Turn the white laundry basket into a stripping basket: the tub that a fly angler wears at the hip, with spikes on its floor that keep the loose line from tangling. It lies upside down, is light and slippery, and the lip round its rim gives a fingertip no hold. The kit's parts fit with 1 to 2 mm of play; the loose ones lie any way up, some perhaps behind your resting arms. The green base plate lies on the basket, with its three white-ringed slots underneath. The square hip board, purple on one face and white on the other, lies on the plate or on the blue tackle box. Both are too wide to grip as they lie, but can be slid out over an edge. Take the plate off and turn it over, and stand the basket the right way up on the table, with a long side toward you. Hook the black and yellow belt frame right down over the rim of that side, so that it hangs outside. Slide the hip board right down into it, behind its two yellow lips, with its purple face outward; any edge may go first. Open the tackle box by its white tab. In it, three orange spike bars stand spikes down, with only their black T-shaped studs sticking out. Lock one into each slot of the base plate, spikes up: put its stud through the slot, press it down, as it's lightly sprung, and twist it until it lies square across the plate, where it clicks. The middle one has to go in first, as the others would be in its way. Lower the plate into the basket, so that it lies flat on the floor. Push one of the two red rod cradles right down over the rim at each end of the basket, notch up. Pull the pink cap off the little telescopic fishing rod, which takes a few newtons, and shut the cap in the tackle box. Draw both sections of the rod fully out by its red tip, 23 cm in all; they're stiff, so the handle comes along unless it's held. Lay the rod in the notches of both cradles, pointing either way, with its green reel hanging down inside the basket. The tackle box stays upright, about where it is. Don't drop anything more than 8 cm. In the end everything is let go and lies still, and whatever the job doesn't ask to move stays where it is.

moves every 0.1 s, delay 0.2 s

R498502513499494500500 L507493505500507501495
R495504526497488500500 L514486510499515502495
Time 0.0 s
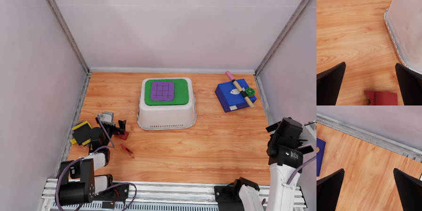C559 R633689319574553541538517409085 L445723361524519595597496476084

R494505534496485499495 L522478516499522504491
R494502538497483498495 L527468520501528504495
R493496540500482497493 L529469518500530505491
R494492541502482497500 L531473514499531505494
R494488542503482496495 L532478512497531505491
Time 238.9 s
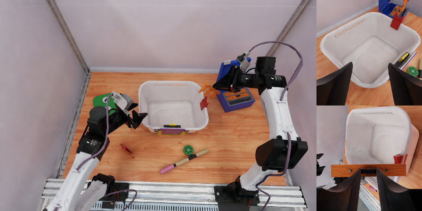C559 R564671376427547549561577518025 L484670347574513566567496426058

R451478474493495523490 L531493499508514494500
R450477474493495523490 L529491499508514495500
R456477478495496521490 L525491498507512495500
R457478480495496521490 L517493497505508496500
R457481482496496521490 L510494497504505497500
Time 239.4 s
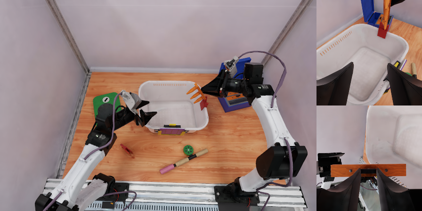C559 R549670369417535543543590511025 L495669348584504554554499416057

R459485482496496520490 L505495497503503498500
R460486482496496519490 L503498497501502498500
R465485485497497518490 L503501498
R470485487498498516490 L503502498
R475485489499500514490 L503502498
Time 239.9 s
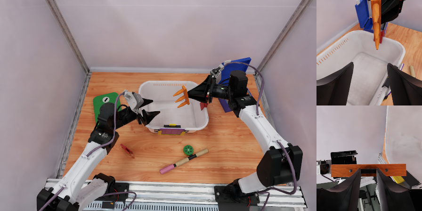C559 R532670364409520537523597503025 L497667348586500550550502414057

R481486491500501511490 L503503498
R485488493501501509490 L503504498
R488491494500501508490 L502503498
R490493495500501507490 L503503498
R490496495499501506490 L503504498
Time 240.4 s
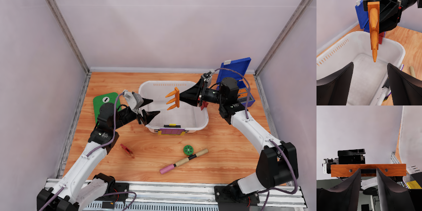C559 R523669361407509535510600501025 L497667348586499550550502414057

R490498496499500505490 L502504498
R490500496499500504490 L502504498
R491502497498501504490 L502504498
R493505499497501502490 L502504498
R496506500497501501490 L502504498
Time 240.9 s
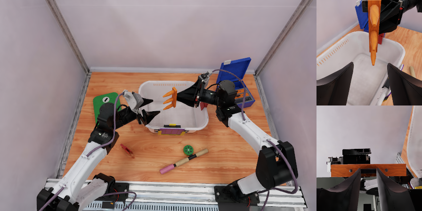C559 R520667360406503534504600502025 L497667348586499550550502414057

R498505501 L502504498
R498506501 L502503498
R498506501 L502501499
R498506501
R498506501
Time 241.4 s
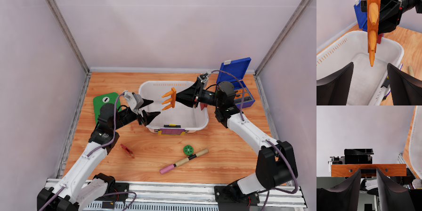C559 R519667359406501534502600502025 L498667347587499550550501413057

R498506501
R498506501
R498506500
R499504500
R500502500
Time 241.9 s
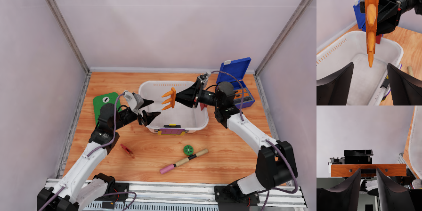C559 R519668359406502535502600501025 L498667347587499549549501413057

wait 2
L509500506
L519501512501500499500
L526500518
L524495521502498498500
L518485521505496497500
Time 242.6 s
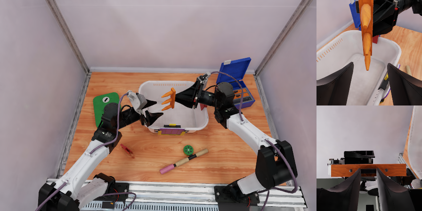C559 R519668359406502535502600500025 L502671348589501546546499411057

L513477518507495496500
L510476516506496496500
L506478512505496496500
L504481512504496497500
L504484511504496498500
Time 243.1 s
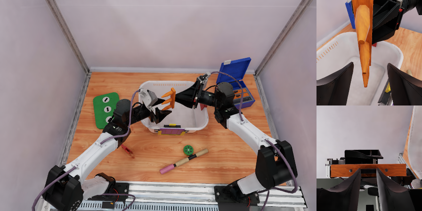C559 R519668359406502535502600500025 L510673352589501545545499411057

L505484511504497498500
L506484511504497498494
L506484511504497498494
L506483511504496498495
L504483509504496498500
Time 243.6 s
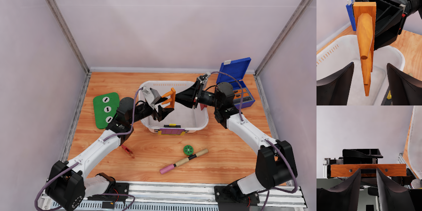C559 R519668359406502535502600500025 L513672354589501546546499411053

L501484508504496498500
L499484507504497498500
L498484507504497498500
L498485507503497498500
L498485507503497498500
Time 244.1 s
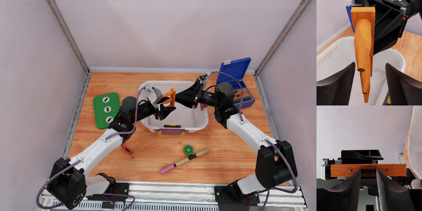C559 R519668359406502535502600500025 L515672355589501546546499411051

L498485507503497498500
L498485507503497498500
L498485507503497498500
L498487506503497498500
L498492504502498499500
L498497502
L498499501
hold
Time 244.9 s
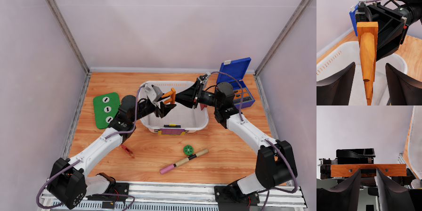C559 R519668359406502535502600500025 L515668356588498548548501412051

hold
L497499501
L495498501
L496498500
L496499500
L496499500
L496499500
L496499500
L496499500
L496499500
L496499500
L497499500
L498499499
L499499498
L499499498
L499499498
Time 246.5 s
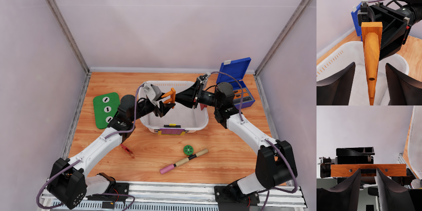C559 R519668359406502535502600500025 L514668357587498549549501413051

L499499498
L499499498
L500499497
L500499497
L500499498
L500499498
L500499498
L500499498
L500499498
L500499498
L500499498
L500499498
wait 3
